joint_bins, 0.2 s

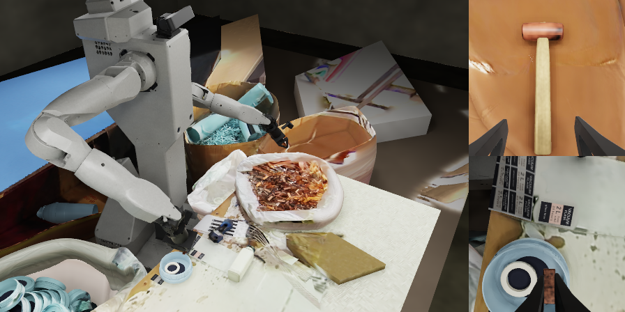R joints -7 -96 44 103 -20 2 50, 364 -508 99, 1 33 -94, 100 -3 0, 9. L joints -13 31 8 -79 60 32 -30, 449 611 -126, 43 35 -83, 64 -77 0, 59. Camera 886 -1454 1222, -28 78 -56, 94 34 0

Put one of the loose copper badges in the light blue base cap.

140 130 123 118 129 138 121 0 128 128 128 128 128 128 128 169
